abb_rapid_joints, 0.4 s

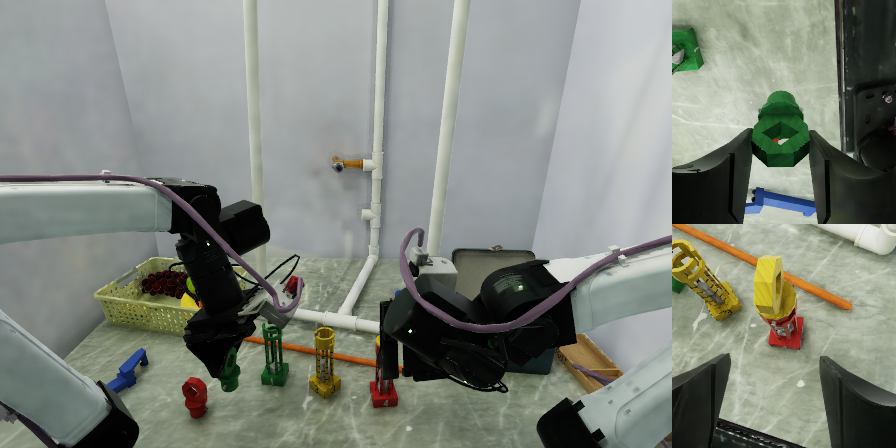R joints 87 55 36 -37 57 57, 135 -99 144, 85 28 -45, 26 -96 -9, 64. L joints -43 68 57 -72 16 57, 126 169 134, -8 -30 -95, -99 16 3, 38. Camera -321 -11 520, 94 3 -35, 3 -100 0
T_ROB_R: MoveAbsJ [87.3,54.6,36.0,-37.5,56.8,57.1], vmax, fine, tool0;
T_ROB_R: g_MoveTo 63.6;
T_ROB_L: MoveAbsJ [-42.6,67.8,57.5,-72.4,16.1,56.6], vmax, fine, tool0;
T_ROB_L: g_MoveTo 37.7;

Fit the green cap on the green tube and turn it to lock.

T_ROB_R: MoveAbsJ [92.0,69.2,35.7,-22.3,65.5,60.3], vmax, fine, tool0;
T_ROB_R: g_MoveTo 64.1;
T_ROB_L: MoveAbsJ [-40.9,71.6,65.1,-73.1,13.8,46.7], vmax, fine, tool0;
T_ROB_L: g_MoveTo 0.0;
